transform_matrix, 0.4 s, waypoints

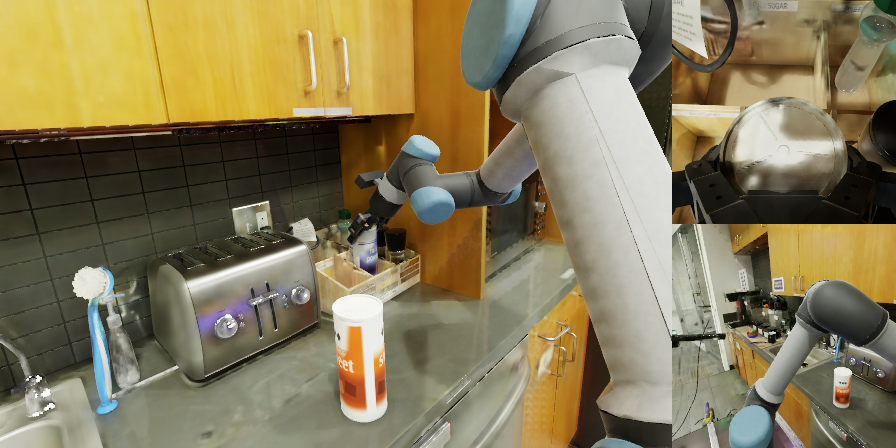R 761 -217 165, 64 7 -77, 10 -99 0, 73. Camera 100 419 438, 74 -62 -25, -65 -75 -8
matrix: 0.763 0.101 0.639 0.761 0.075 -0.995 0.067 -0.217 0.642 -0.003 -0.767 0.165; gripper: 0.073

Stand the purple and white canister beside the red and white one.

matrix: 0.763 0.102 0.639 0.761 0.077 -0.995 0.067 -0.218 0.642 -0.002 -0.766 0.188; gripper: 0.033
